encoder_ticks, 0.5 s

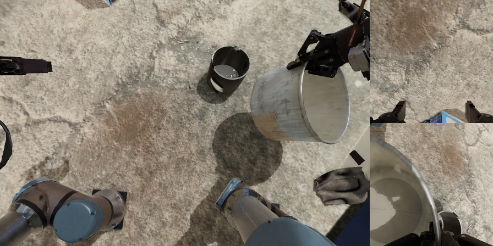R joints 58 -97 96 -73 -60 -2, 458 -280 352, 8 54 -84, 54 68 49, 4. L joints 73 -127 111 -103 -82 -16, 369 364 436, 51 -2 -86, -2 100 -3, 87. Camera 149 -18 830, 26 4 -96, 7 -100 -2
2702,947,3143,1213,1363,2023,4,2880,600,3311,879,1110,1867,87

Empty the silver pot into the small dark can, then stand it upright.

2892,929,3408,792,1017,2330,0,2880,600,3311,879,1110,1867,87
